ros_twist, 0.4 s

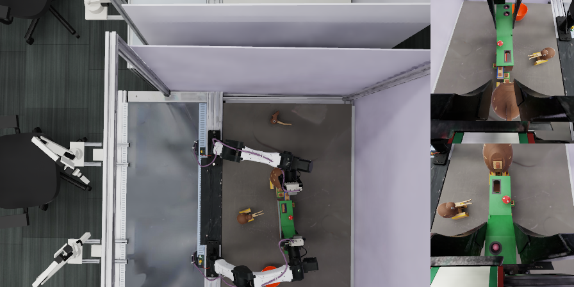R 389 -119 165, -8 86 -51, 100 8 -1, 64. L 377 103 210, 7 -89 -45, -100 -9 1, 48. Camera 56 289 2009, -3 2 -100, 100 1 -3

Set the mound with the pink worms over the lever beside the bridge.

right_twist: {linear: {x: 0.000, y: -0.001, z: -0.032}, angular: {x: 0.00, y: -0.01, z: 0.00}}
right_gripper: {position: 0.023}
left_twist: {linear: {x: 0.000, y: 0.000, z: 0.000}, angular: {x: 0.00, y: 0.00, z: 0.00}}
left_gripper: {position: 0.048}
